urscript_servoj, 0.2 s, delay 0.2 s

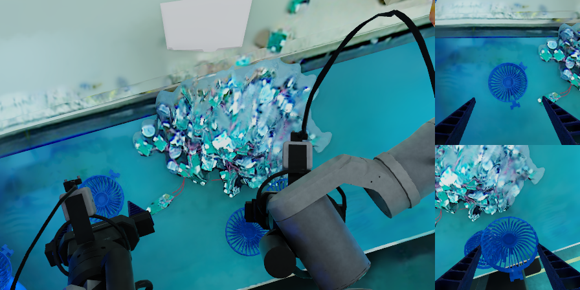R joints -74 -52 83 -139 -55 90 35, 242 -128 127, 25 -8 -96, -31 -95 0, 85. L joints 1 28 -31 -140 -8 90 48, 318 180 105, 61 5 -79, 4 -100 -4, 103. Camera 193 9 1024, 20 -6 -98, -28 -96 0
servoj([-1.2940, -0.9014, 1.4436, -2.4180, -0.9565, 1.5671, 0.6114]) # right
rq_move(47) # right
servoj([0.0104, 0.4846, -0.5496, -2.4356, -0.1476, 1.5762, 0.8401]) # left
rq_move(1) # left

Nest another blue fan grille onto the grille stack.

servoj([-1.4066, -0.8340, 1.5744, -2.4375, -0.8992, 1.3740, -0.0156]) # right
rq_move(75) # right
servoj([0.0363, 0.4875, -0.5286, -2.4232, -0.1406, 1.5269, 0.8202]) # left
rq_move(0) # left
